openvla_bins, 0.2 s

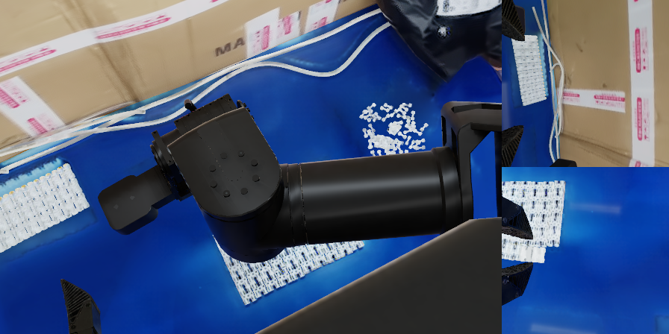R -25 58 937, 8 35 93, -47 -82 34, 30. L -244 122 757, -25 -66 71, 95 -30 5, 95. Camera 963, 0 -18 -98

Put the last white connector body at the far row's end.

159 116 125 134 114 94 124 128 128 128 128 128 128 255
